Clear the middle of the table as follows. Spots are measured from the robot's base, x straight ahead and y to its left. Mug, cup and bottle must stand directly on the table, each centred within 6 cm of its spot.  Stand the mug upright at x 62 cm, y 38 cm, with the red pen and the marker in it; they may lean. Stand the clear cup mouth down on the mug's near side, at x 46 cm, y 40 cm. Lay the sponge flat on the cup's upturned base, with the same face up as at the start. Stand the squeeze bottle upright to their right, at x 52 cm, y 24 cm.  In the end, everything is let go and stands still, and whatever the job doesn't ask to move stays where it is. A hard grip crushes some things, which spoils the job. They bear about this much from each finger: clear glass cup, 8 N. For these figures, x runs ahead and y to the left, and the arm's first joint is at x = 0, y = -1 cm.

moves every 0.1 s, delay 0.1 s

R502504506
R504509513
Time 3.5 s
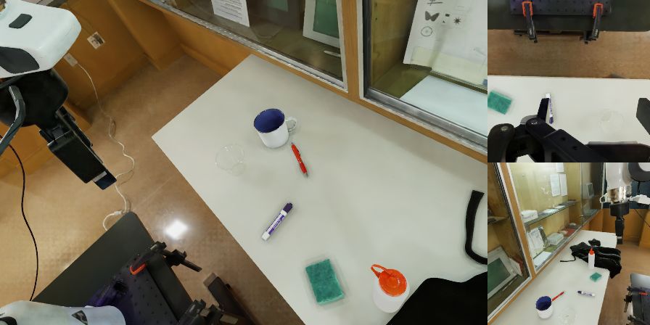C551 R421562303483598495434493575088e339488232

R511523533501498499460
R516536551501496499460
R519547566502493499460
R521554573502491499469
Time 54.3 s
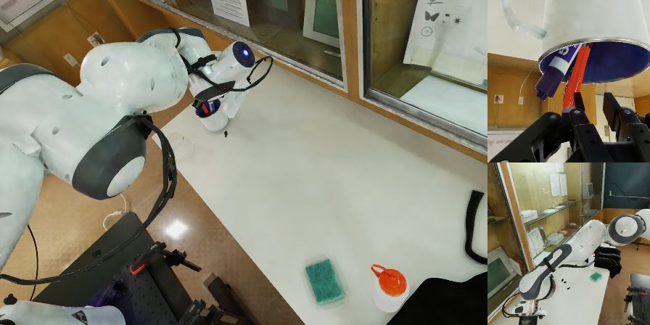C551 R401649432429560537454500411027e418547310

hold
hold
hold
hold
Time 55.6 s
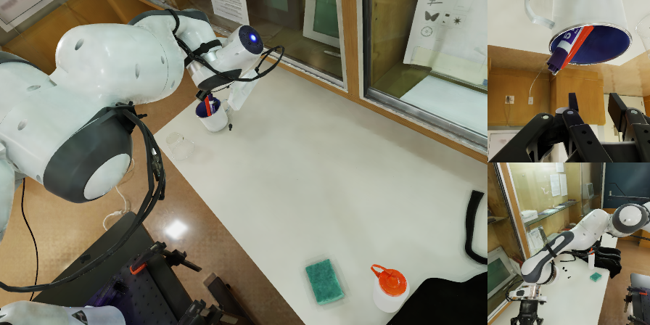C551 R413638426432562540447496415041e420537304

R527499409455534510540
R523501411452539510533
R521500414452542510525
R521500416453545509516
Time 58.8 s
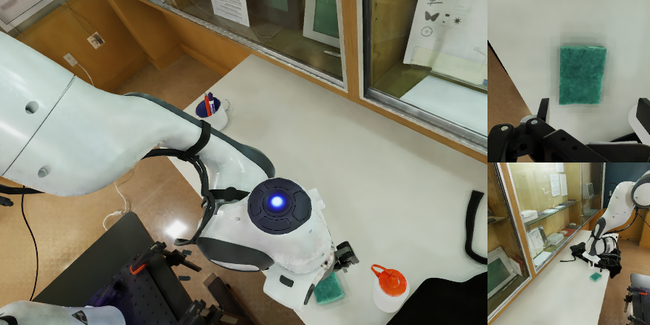C551 R486658283502600500597498526088e410505285

R495508502500502502500
R496506501
R498504501
hold
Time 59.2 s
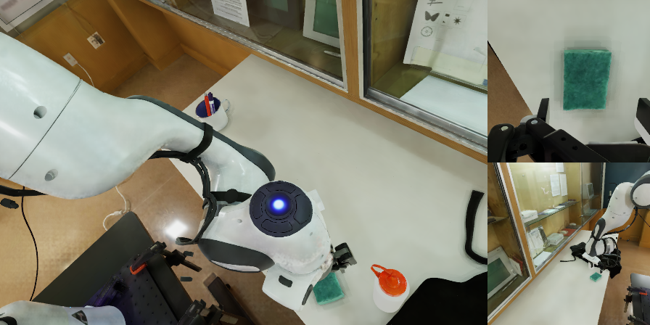C551 R484659283500600500597500524088e411506285

hold
hold
hold
hold
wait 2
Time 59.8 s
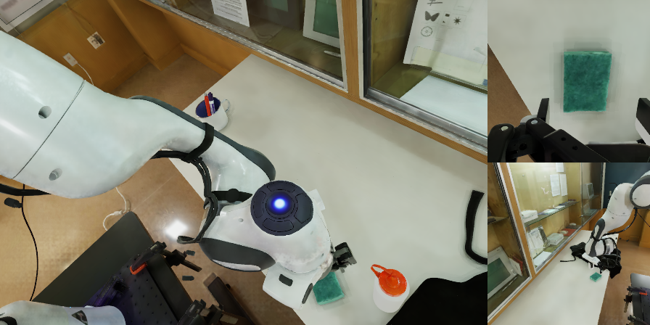C551 R484660283500600500597500524088e411506285

R500508500
R500518500
R501532501
R501543501500501500500
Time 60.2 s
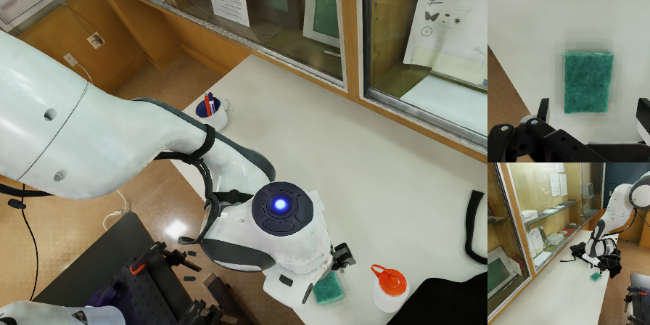C551 R484662284500600500597500524088e412508285

R502542501
R503537501
R504526501
R505516501
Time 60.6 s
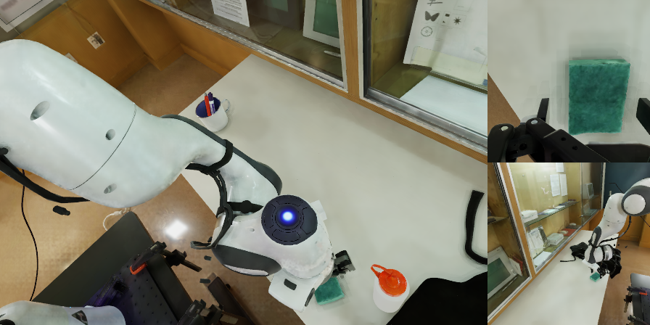C551 R483673283499600499598501522088e418514287

R504508501
R503504501
R502501501
R501501501
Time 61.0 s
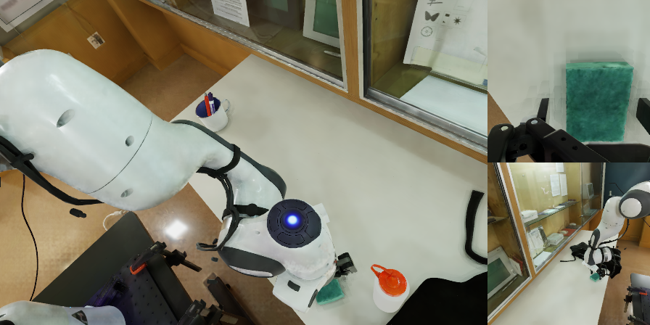C551 R484676283499600498598501522088e420517287

R501501501502498499460
R500501501502498500460
R500501500501498500460
R500500500500499500460
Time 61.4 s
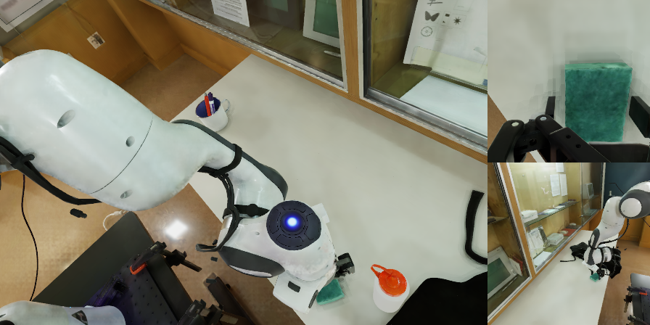C551 R484676284500600500597500522072e420517287

R500500501500499500460
R500500501500499500460
R500494501500500500460
R500488500500500500460
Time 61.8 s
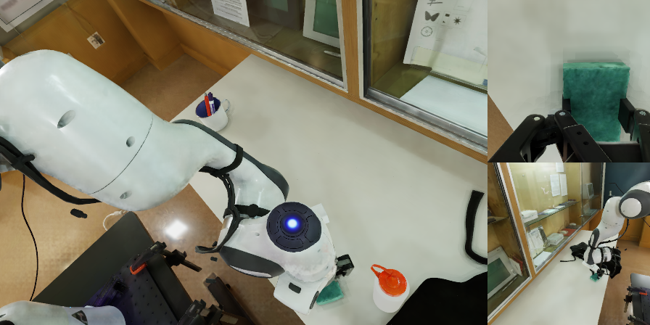C551 R485676284500600500597500523049e420517287

R499474500500500500460
R498461500
R496459501
R490462501
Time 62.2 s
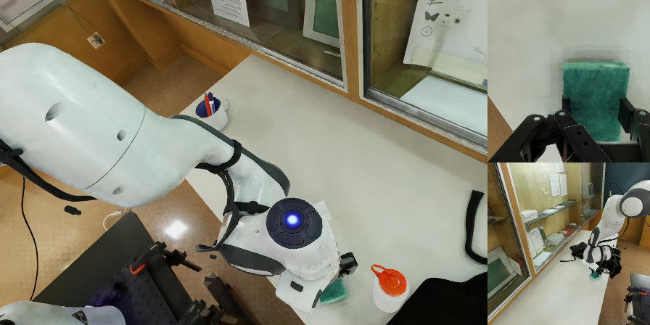C551 R487671284502600500597498524049e419515287

R487473500500501503490
R485483498499501503490
R486490497499501504490
R486493497499501504490
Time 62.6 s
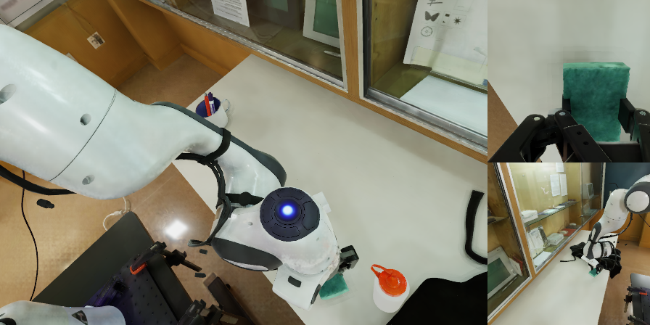C551 R488665285503600501597497525049e415511287

R488493497499501503490
R489492497499502503490
R491492498499502502490
R493493500
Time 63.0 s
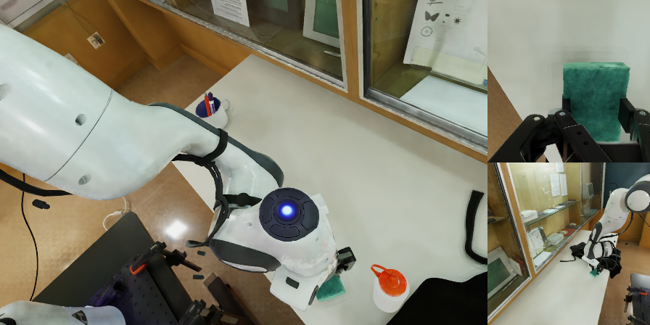C551 R486665284501600500597499524049e414510287

R496496501
R498499501
hold
R501501499
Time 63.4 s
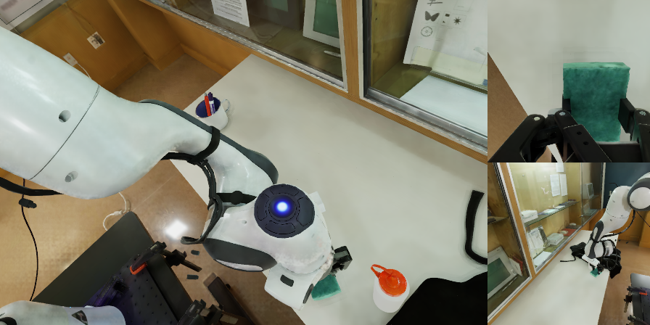C551 R484663284500600500597500523049e413508286

R502501499
R502501499
R502502500
R502502500
R502502500
R502502500
R502502500
R499497504
R496492507
R480488525500496500490
R464484542500494500490
R447483557501486500490
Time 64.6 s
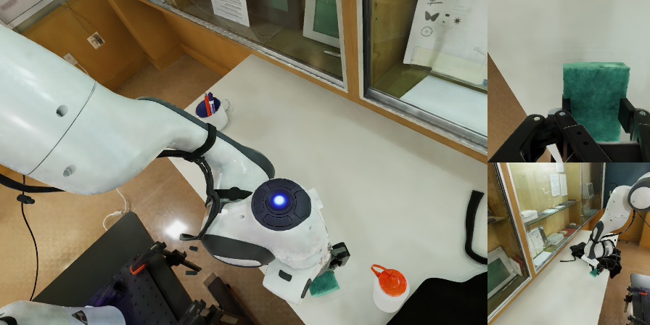C551 R483662287500600499597500525049e410507288

R437482565501480500490
R434482565501474499490
R435483564501471498490
R437484562501469498490
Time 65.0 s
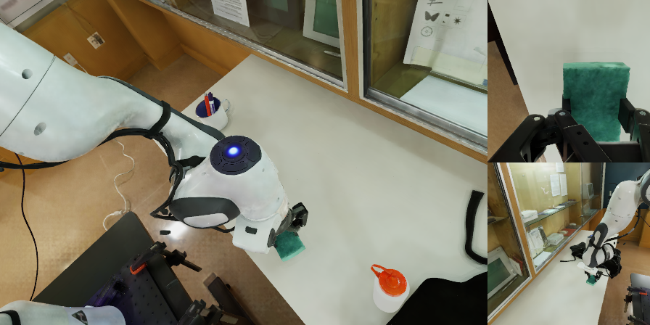C551 R468659305498600499591502542049e401503292

R438484562501468498490
R440484562502468498490
R441484563502468498490
R441485563503468498490
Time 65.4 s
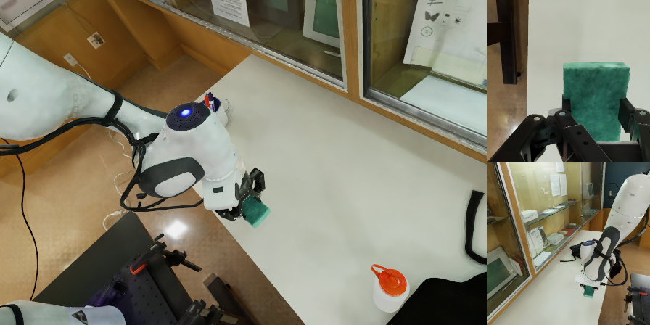C551 R448656325498600498572503569049e390499295

R442485563503467498490
R442486563502467498490
R442486564502466499490
R443487566502466500490
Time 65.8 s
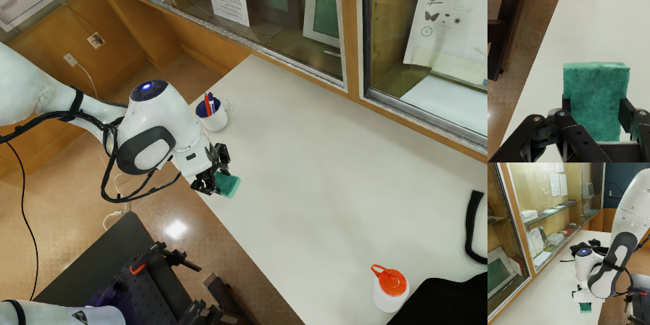C551 R427653348500600499542501591050e380497297

R443487567501466500490
R445488567501466501490
R445489568500465501490
R445491569500465501490
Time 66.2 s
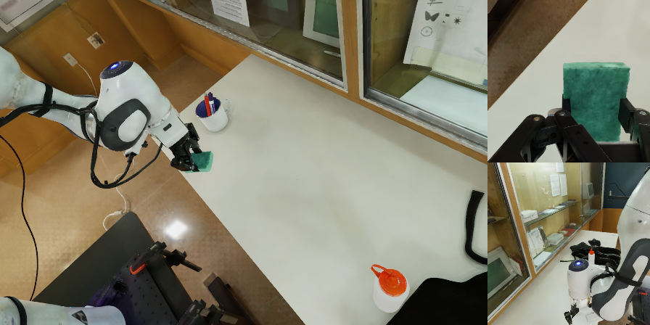C551 R407648368500600500509500600050e373497300

R446494570499465500490
R446496571499468500490
R445498571499471500490
R451500566499479500490
